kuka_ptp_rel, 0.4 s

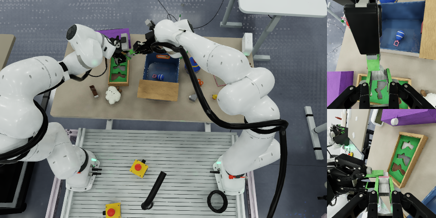R joints 21 24 18 -98 64 138 -24, 539 142 195, 0 83 -56, 29 -53 -80, 23. L joints -55 -13 36 -137 -35 152 97, 526 173 185, 31 -53 -79, -95 -15 -27, 34. Camera -184 -23 1149, 39 0 -92, 3 -100 2

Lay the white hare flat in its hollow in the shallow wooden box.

R: PTP_REL {A1 -0.10, A2 0.00, A3 0.08, A4 0.09, A5 -0.28, A6 0.09, A7 0.10}
R: GRIP(37.5)
L: PTP_REL {A1 0.14, A2 0.06, A3 0.03, A4 0.07, A5 -0.09, A6 -0.12, A7 0.20}
L: GRIP(0.0)
